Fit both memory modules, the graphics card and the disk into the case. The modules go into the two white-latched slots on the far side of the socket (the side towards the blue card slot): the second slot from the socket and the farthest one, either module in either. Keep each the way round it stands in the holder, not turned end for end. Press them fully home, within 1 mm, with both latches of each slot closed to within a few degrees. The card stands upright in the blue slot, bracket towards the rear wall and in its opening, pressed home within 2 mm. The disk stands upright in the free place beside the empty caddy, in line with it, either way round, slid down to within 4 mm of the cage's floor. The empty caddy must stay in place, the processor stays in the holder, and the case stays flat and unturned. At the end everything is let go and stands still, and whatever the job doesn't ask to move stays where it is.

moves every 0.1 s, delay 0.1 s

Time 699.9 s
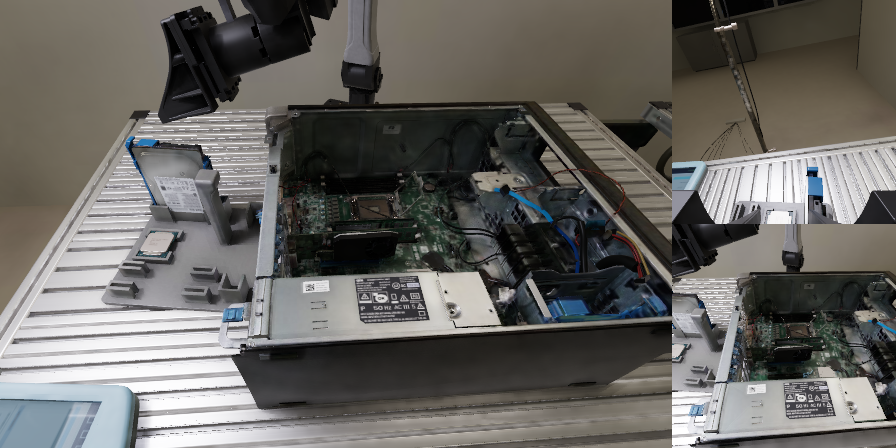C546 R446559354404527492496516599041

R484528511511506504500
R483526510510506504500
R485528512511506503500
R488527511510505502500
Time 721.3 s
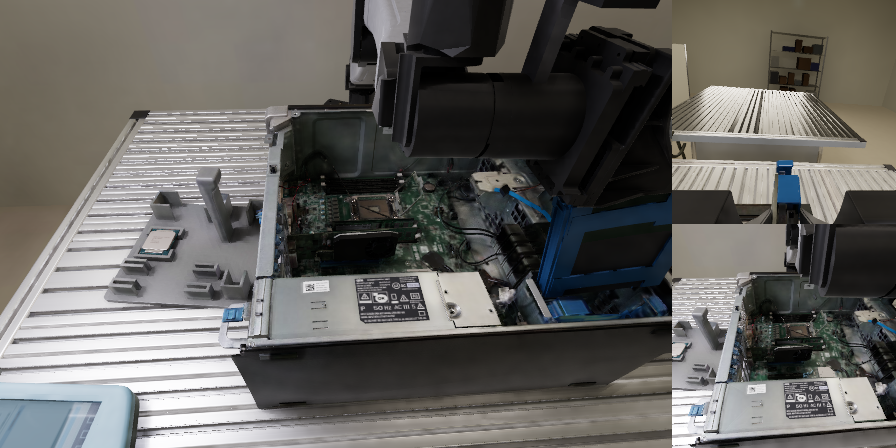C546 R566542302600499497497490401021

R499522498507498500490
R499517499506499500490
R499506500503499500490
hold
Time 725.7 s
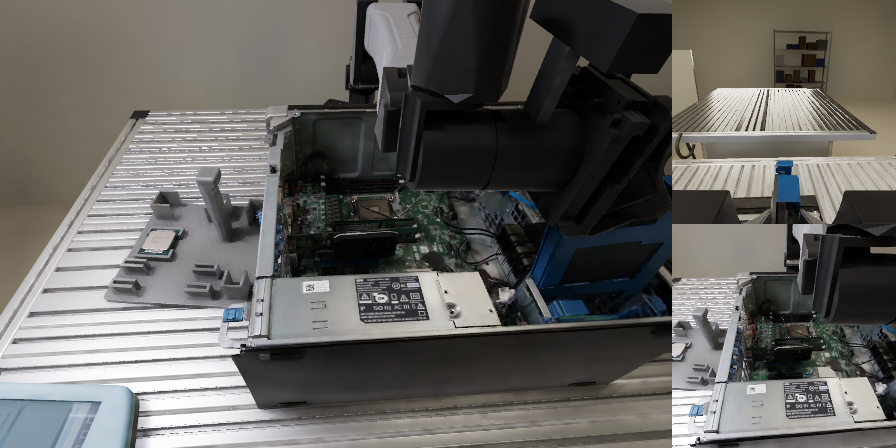C546 R566547301600500500500498400022

R502501500500500500508
R502501501
R502501500
R502501500
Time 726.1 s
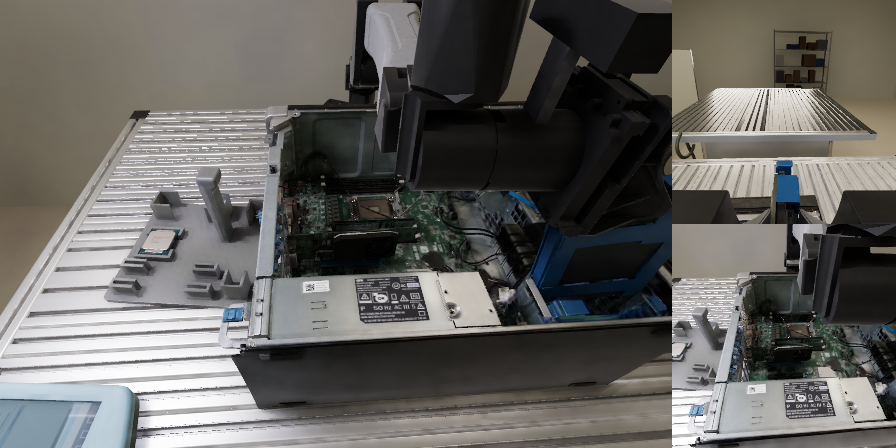C546 R566547301600500500500498400023

hold
R503501501
R505501501
R506501502499499500500
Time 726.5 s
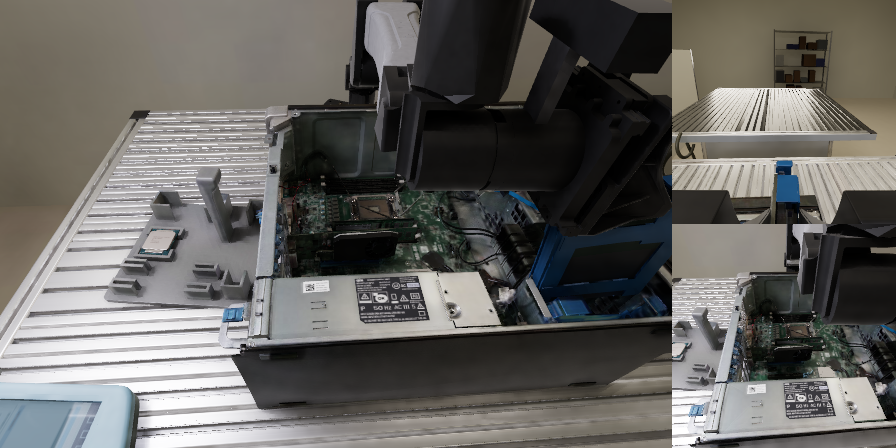C546 R566547301600500500500498400023

R508501502
R509501502
R511501503
R512502503498498500500
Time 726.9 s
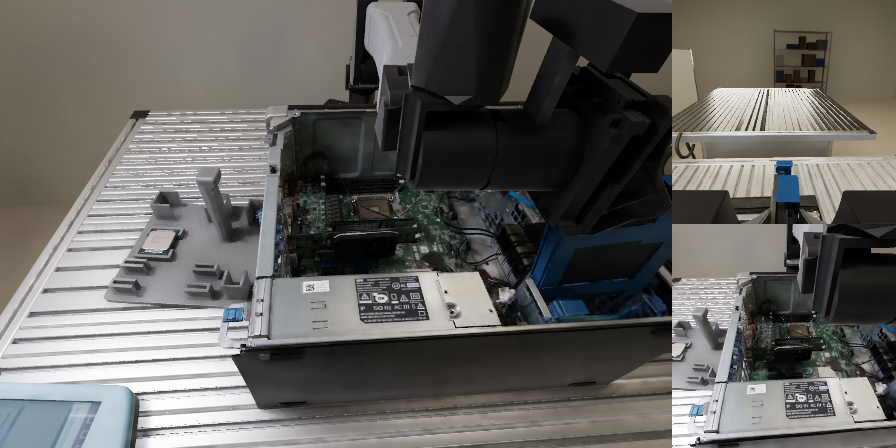C546 R566547301600500500500498400023

R513503503
R514503503
R516504504
R516504503
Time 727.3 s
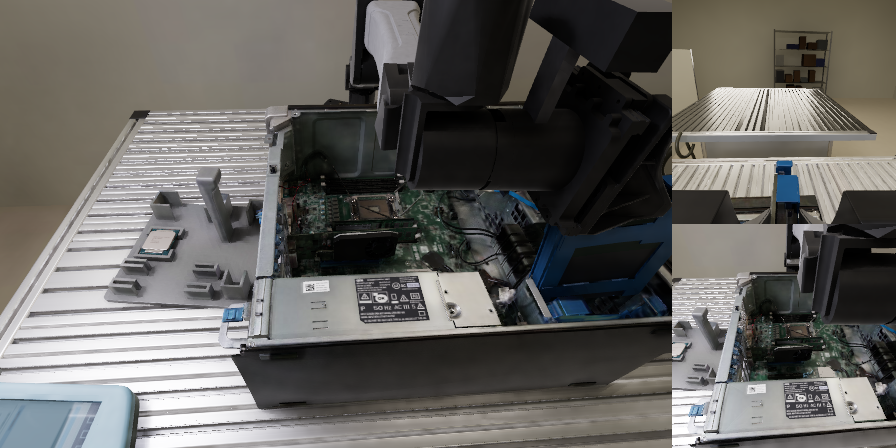C546 R566547301600500500500498400023

R515504503
R515504503
R514504503
R514504502
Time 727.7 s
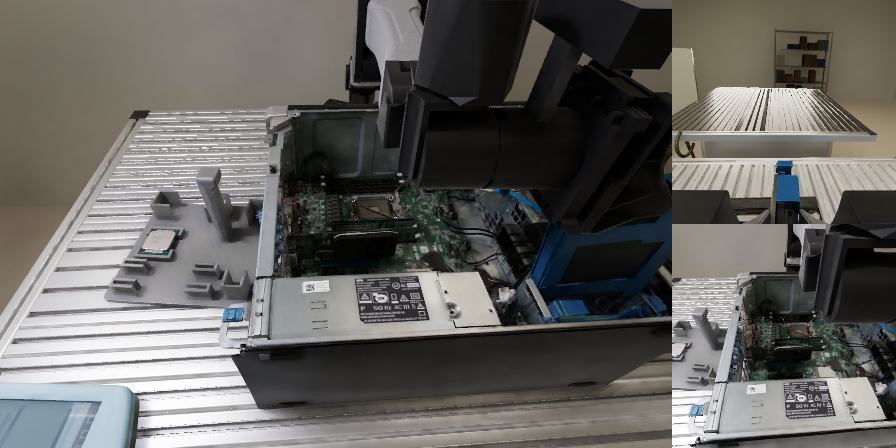C546 R567547301600500500500497400023

R514504502
R513504502
R513504502
R513504502
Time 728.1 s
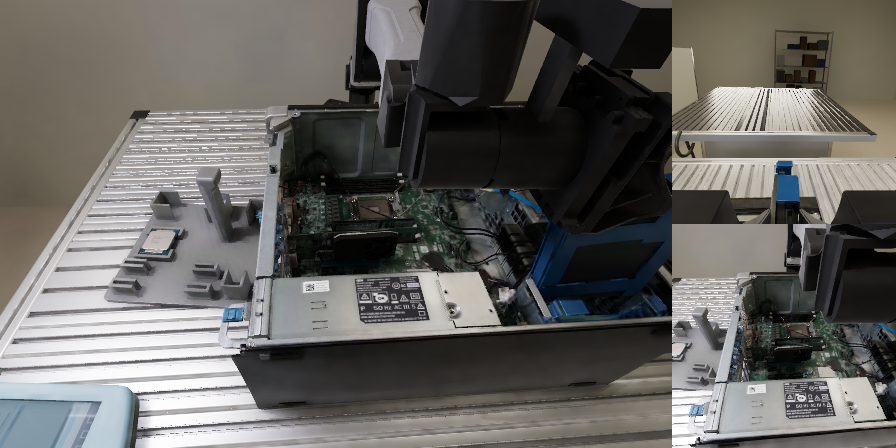C546 R567547301600500500500497400023

R513504502
R513504502
R513504502
R514504502
R515505502
R516506502
R518507502
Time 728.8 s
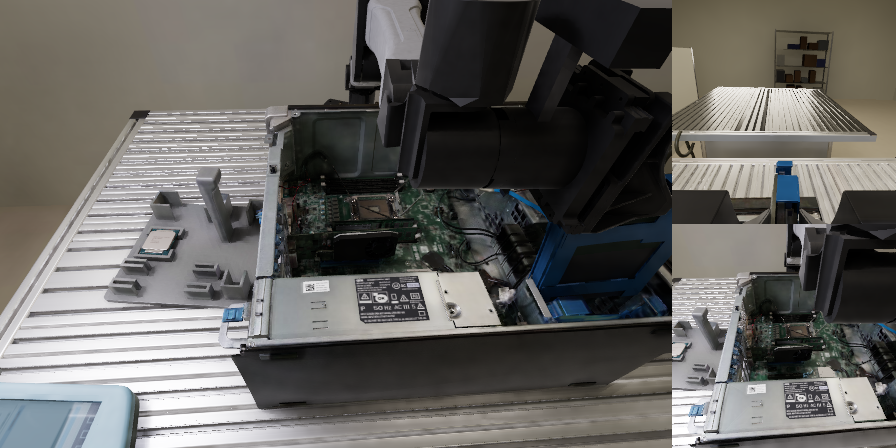C546 R567547301600500500500496400023

R519508502
R520509502
R519511502501498499500
R519512502
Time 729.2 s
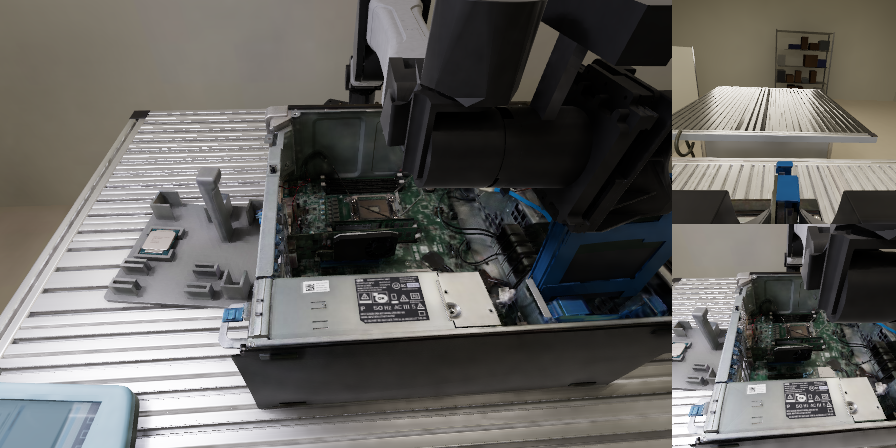C546 R568547302600500501501495400023

R519514502502498500500
R519515502504498500500
R520516502504498500500
R521516502504498500500
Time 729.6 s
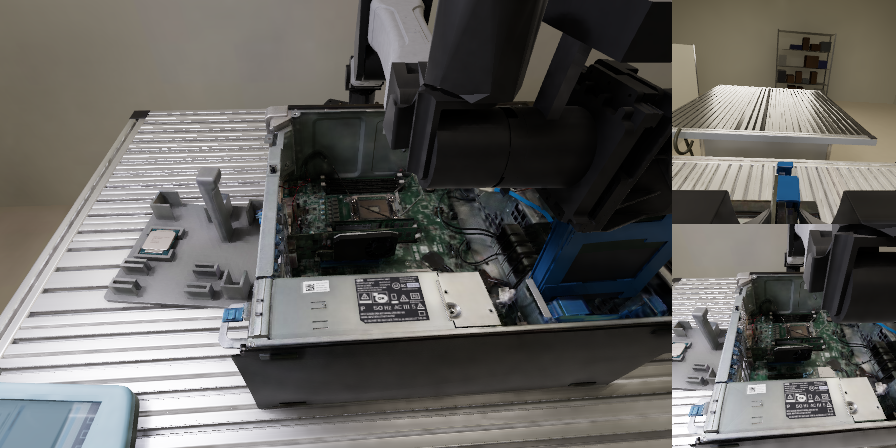C546 R569547302600500501501493400023

R522517502504497500500
R524518502503497500500
R523516502502497500500
R514505500
R505494500
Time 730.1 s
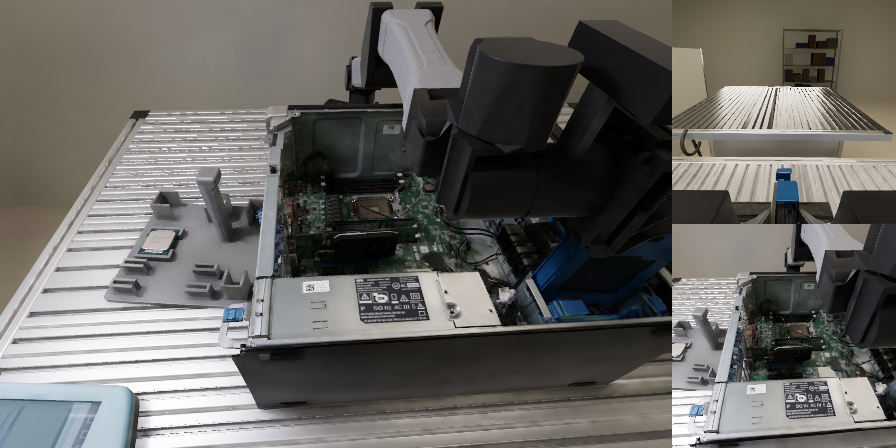C546 R575555302600500505505500400023

R504490501497501499500
R504489501497501499500
R501489501497501499500
R498486501
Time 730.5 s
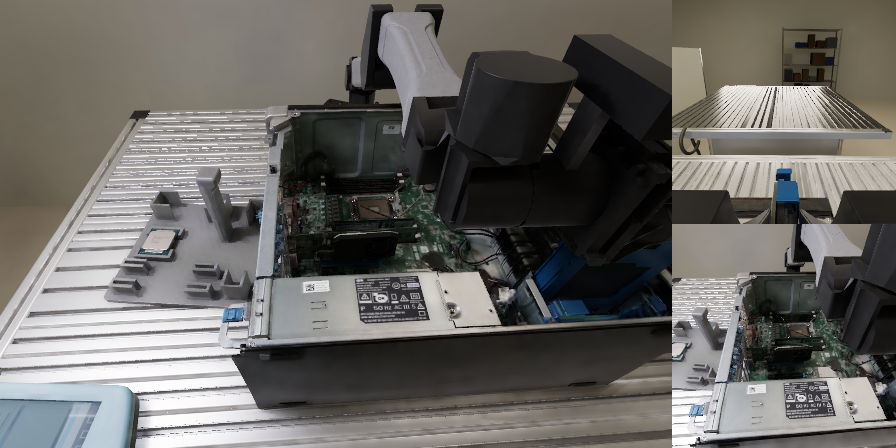C546 R575556302600500505505499400023

R498485502
R498485502
R498486502
R498486502
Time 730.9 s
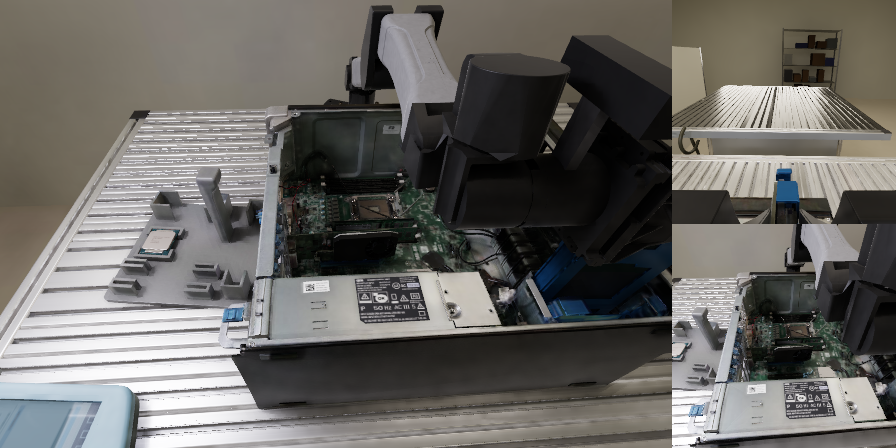C546 R575556302600500505505498400023

R498486502
R498486502
R498486501
R498487501
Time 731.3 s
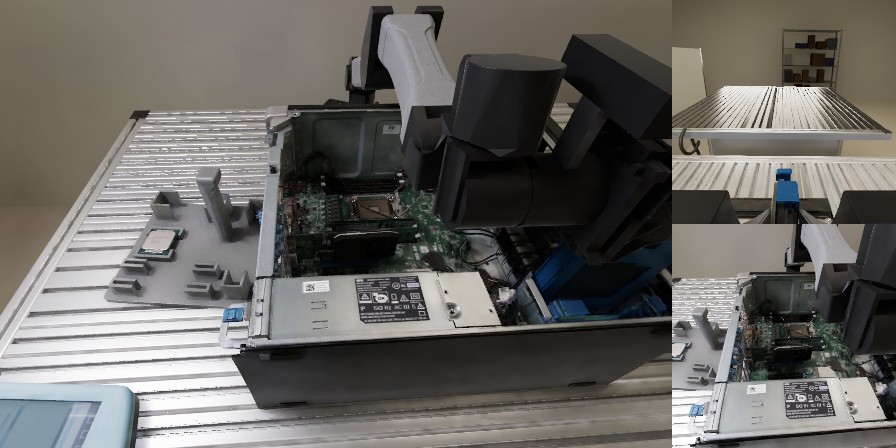C546 R575555302600500505505499400023

R498488501497502500500
R498489500497502500500
R499488500497501500500
R499484501495501500500
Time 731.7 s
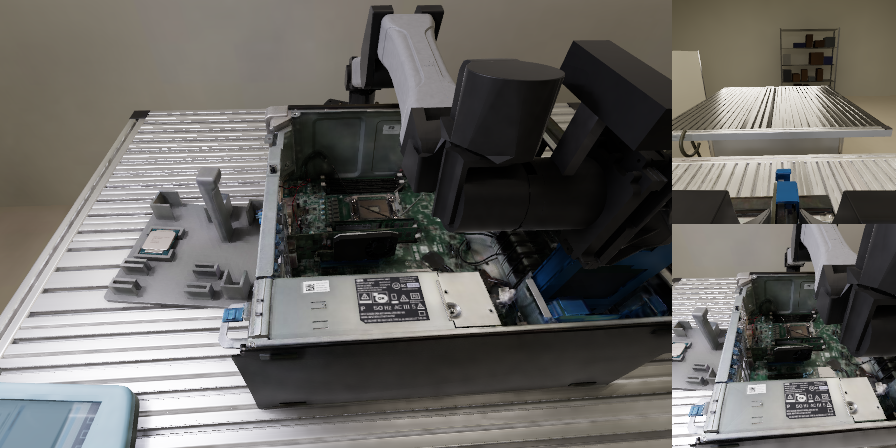C546 R575557302600500503503502400023

R499483502494500500500
R499482502494500500500
R499483502495500500500
R499486501495500500500
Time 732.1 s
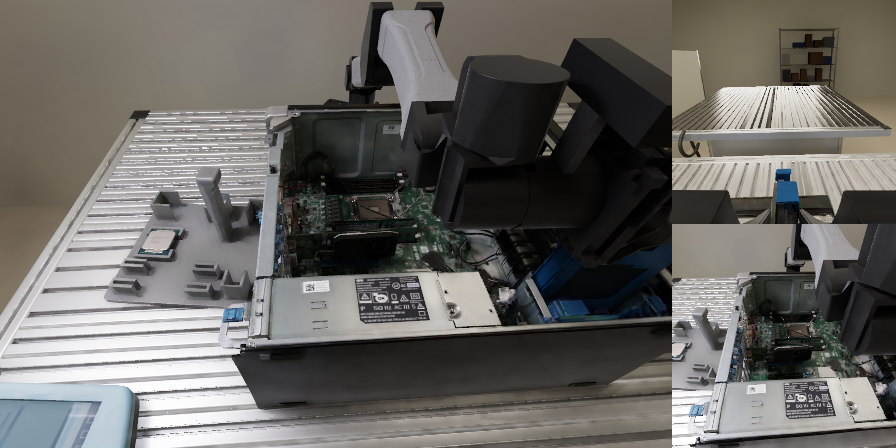C546 R575556302600500503503501400023

R499490501496500500500
R499495500
hold
R499502499
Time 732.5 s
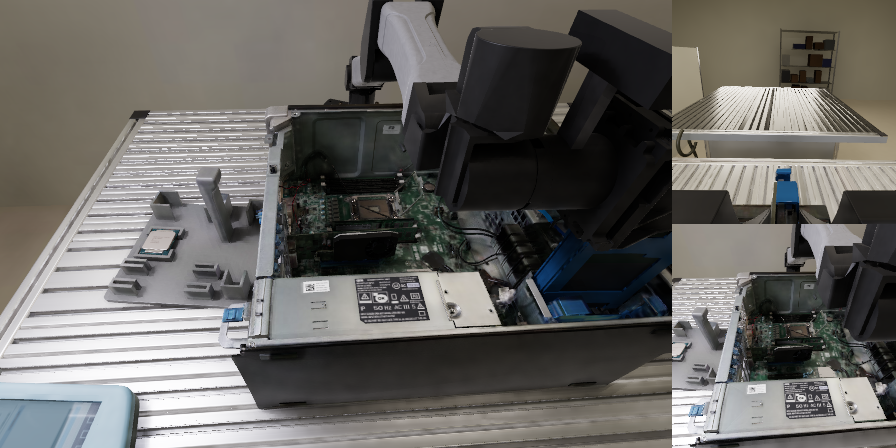C546 R575552302600500503503497400023

R500504499
R500504499
R500504499
R500504499
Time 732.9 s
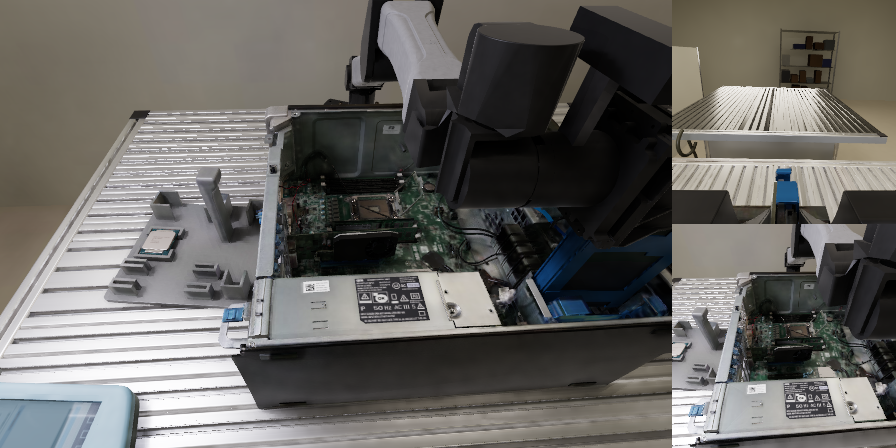C546 R575551302600500503503497400023

R500504499
R500504499
R500504499
R500504499
R500504499501500500490
R500504499
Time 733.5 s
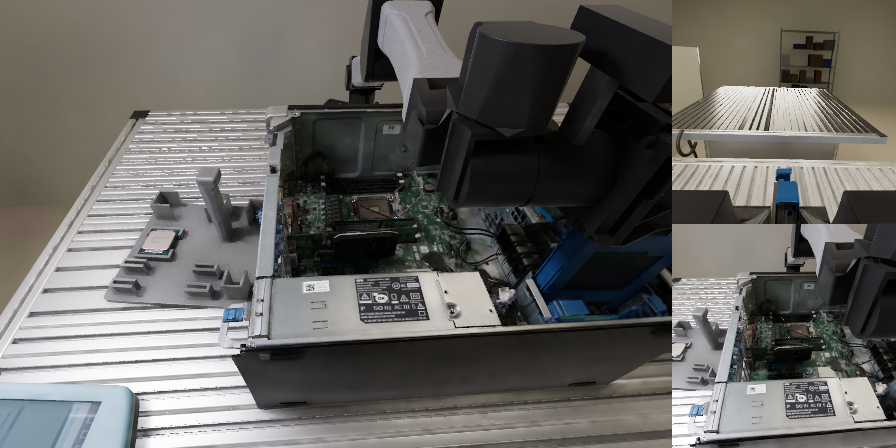C546 R575551302600500503503496400023

R500504499
R500504499
R500504499
R500504499
R499503498503500500490
R499501497505500500490
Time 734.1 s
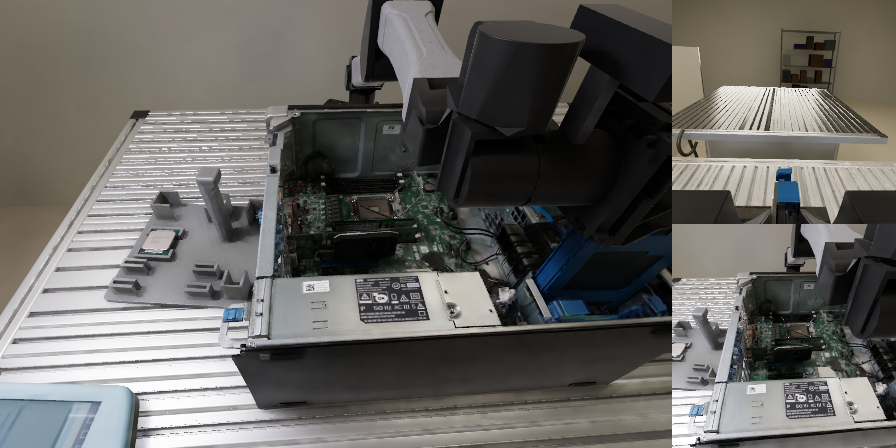C546 R575551303600500504504496400022

R499502497506499500490
R499509497508499500490
R499517497511500500490
R499522497513500501490
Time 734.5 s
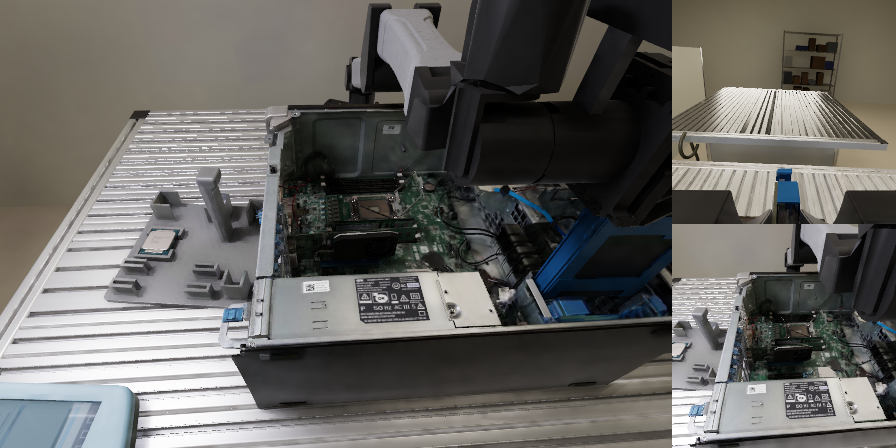C546 R575546303600500505505495400022

R499522497512500501490
R499521496510500501490
R499522496509500501490
R499523496508500501490
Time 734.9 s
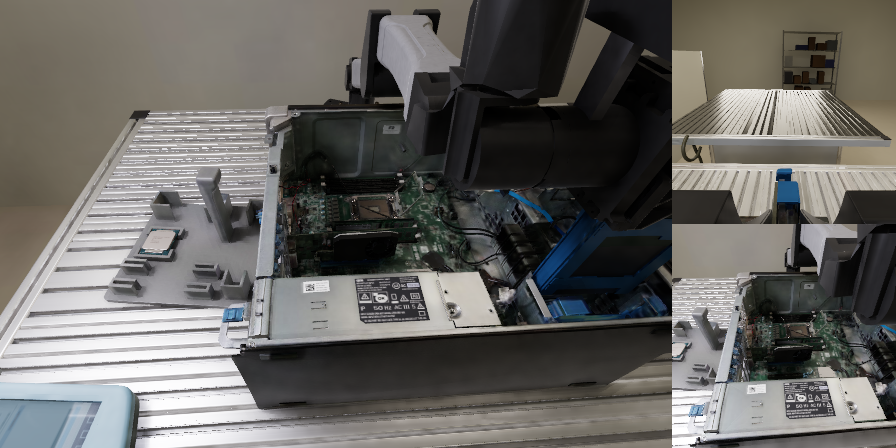C546 R575546303600500505505499400021

R499524496507500501490
R499526496507499501490
R499527495507499501490
R499527495507499500490
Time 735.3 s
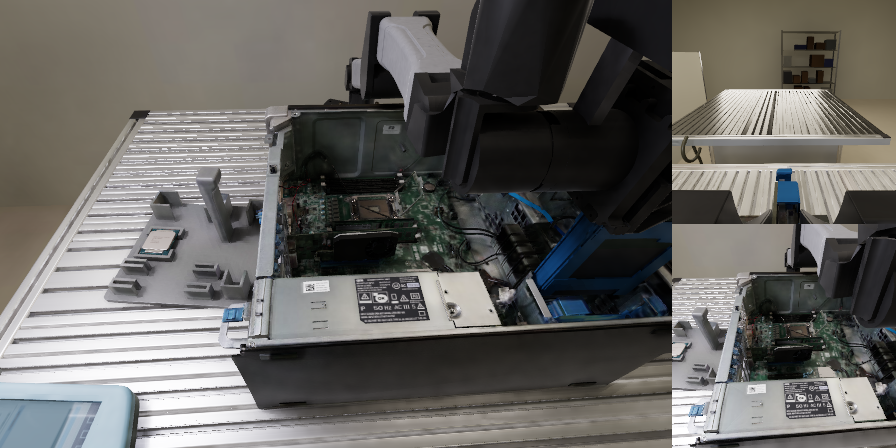C546 R575547302600500504504499400021

R499528496507499501490
R498526496507499501490
R499525497507499500490
R499526496507499500490
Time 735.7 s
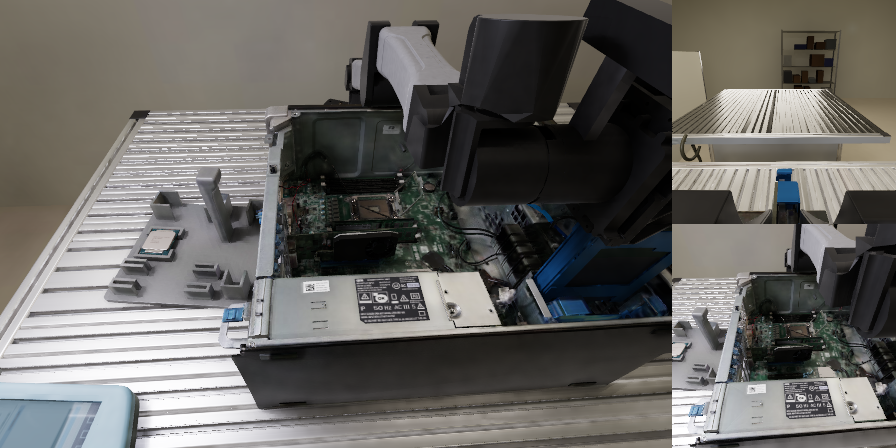C546 R575549302600500504504499400021

R499527496507500500490
R499528496508500501490
R499527496508500501490
R499522496507500500490
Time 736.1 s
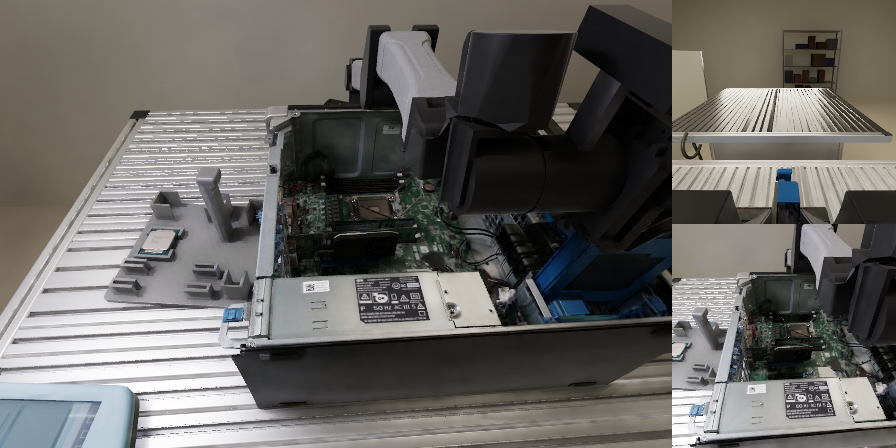C546 R575551301600500505505500400021

R499520497506500500490
R499520497506500500490
R499521497507500500490
R499522496508500500490
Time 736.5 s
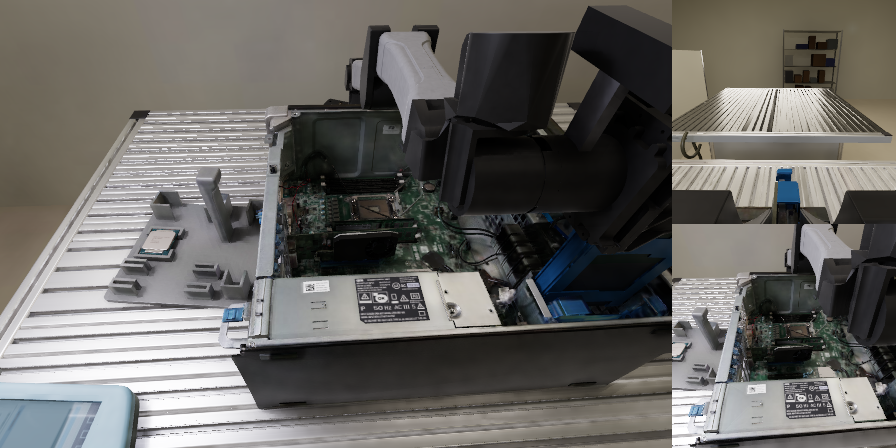C546 R575551302600500505505499400021

R499521496507500500490
R500500500500500500490
R500500500
R500500501
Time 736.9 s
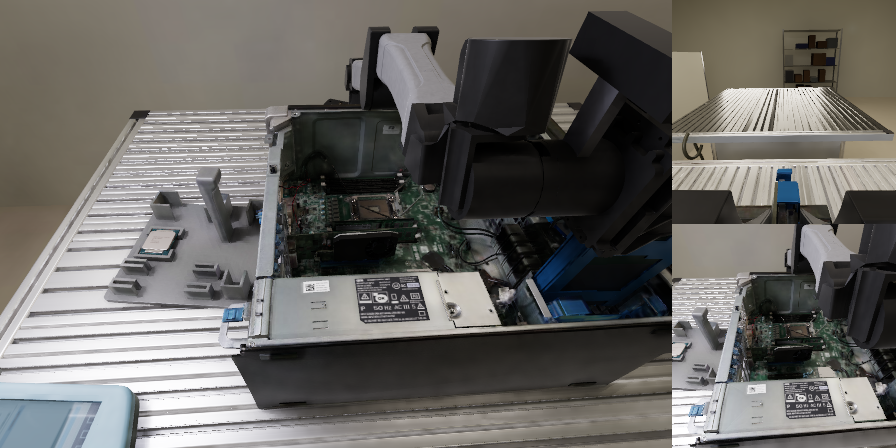C546 R575552302600500505505501400021

hold
R500496503
R500489504
R500483505
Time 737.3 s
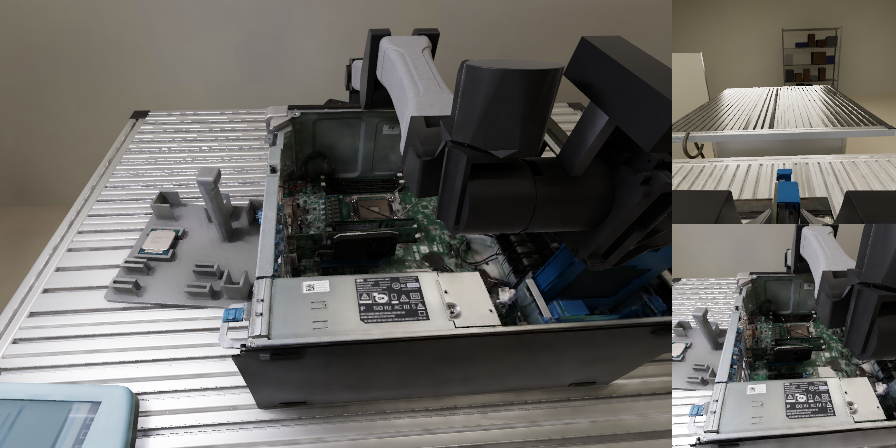C546 R575556301600500505505504400021

R500480505497500500490
R500478505497500500490
R500477506496500500490
R500476506495500500490
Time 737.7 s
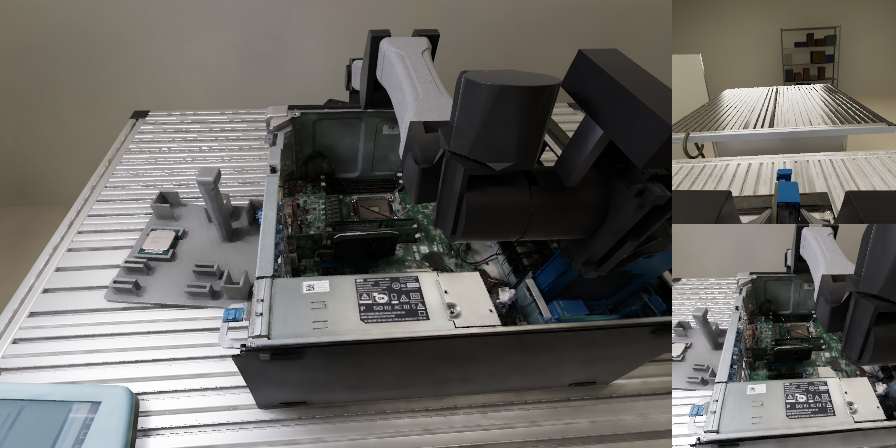C546 R575557301600500505505505400021

R500476506496500500490
R500477506496499500490
R500482505497499500490
R500489503
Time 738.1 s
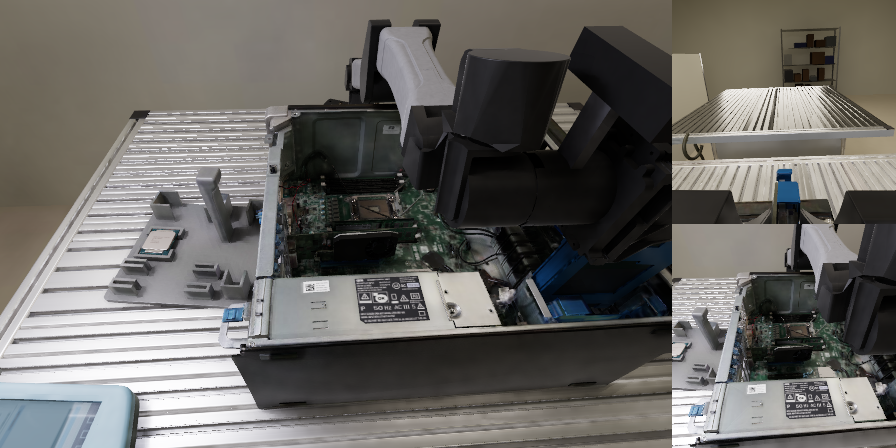C546 R575553302600500504504503400021

R501493502
R500496502
hold
R501505500
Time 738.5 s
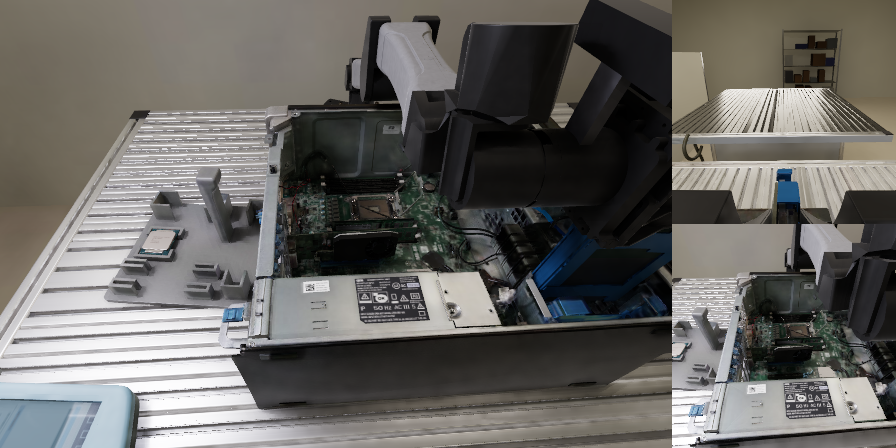C546 R575550302600500505505501400021

R501505500
R500505500502500500507
R500504500
R499504500
R499504500504500500507
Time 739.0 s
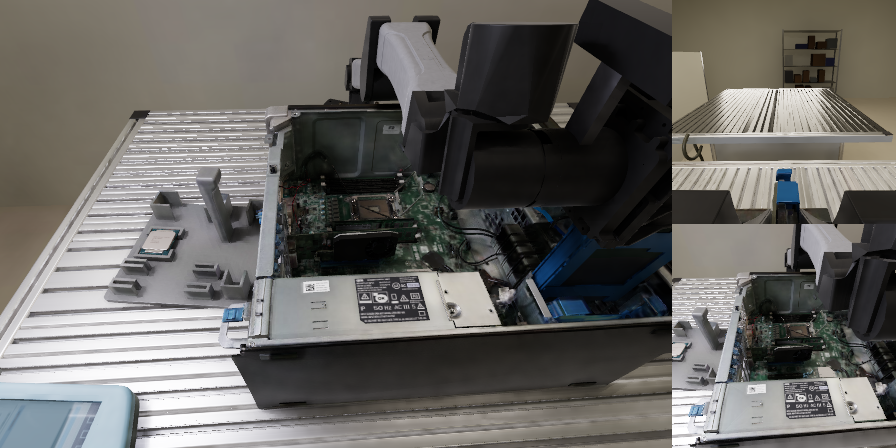C546 R575550302600500505505501400022

R498503500504500500500
R498503501505500500500
R498504500505500500500
R497506500505501500500
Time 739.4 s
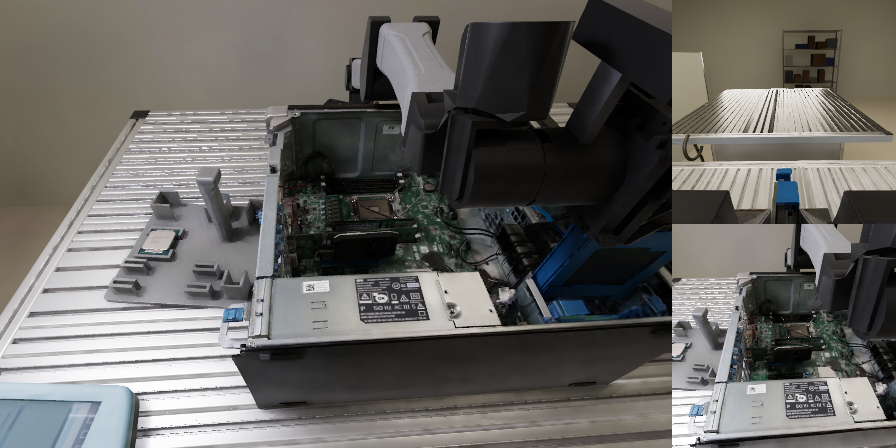C546 R575550302600500505505501400023

R497507499505501500500
R497510498506501500500
R497509498505501500500
R496510498505501501500
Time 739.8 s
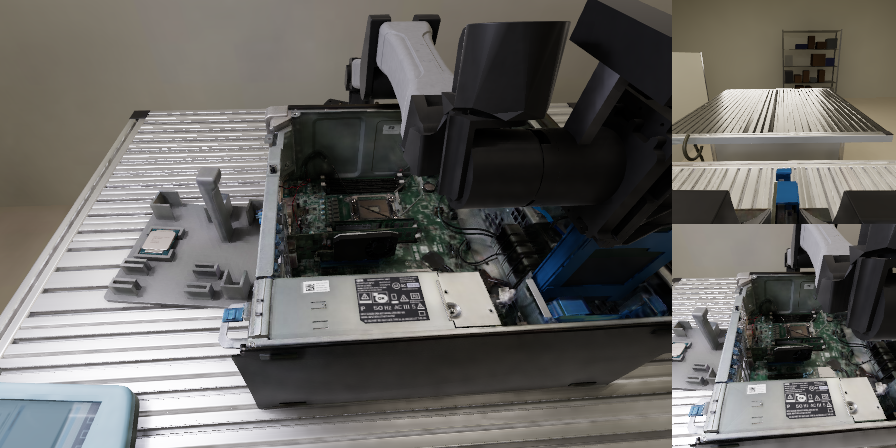C546 R575550302600500505505501400023

R496512497505501501500
R496513497505501501500
R495514497504501500500
R495514497503501500500
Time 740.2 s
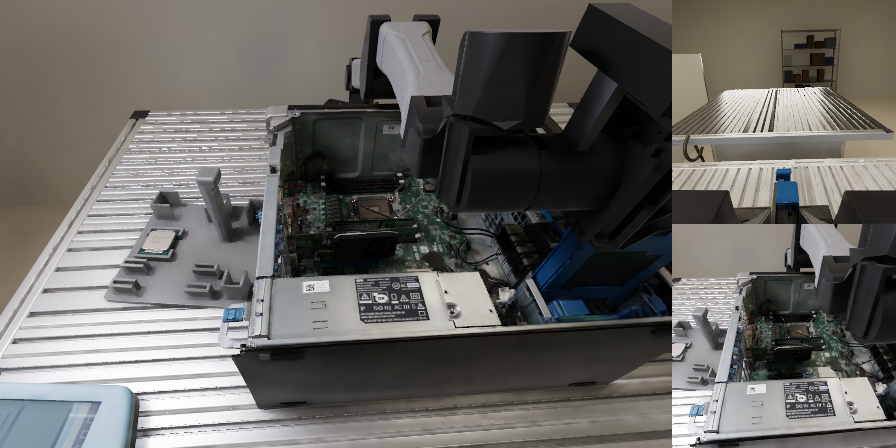C546 R575551302600500504504503400023

R495514498503501500500
R495512498
R495510499
R495509499
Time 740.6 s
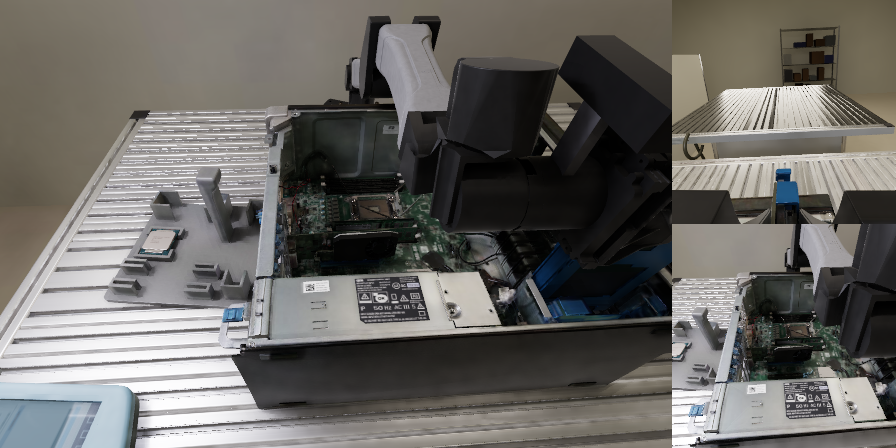C546 R574556302600500504504504400023

R495511499
R495511499503501501500
R495512499503501501500
R495513499
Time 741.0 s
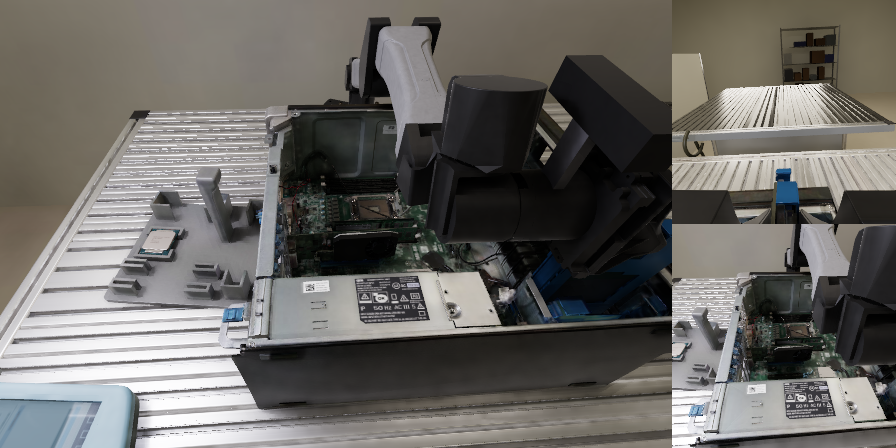C546 R574559301600500504504505400023

R496517500
R496519500
R496519500
R496518500
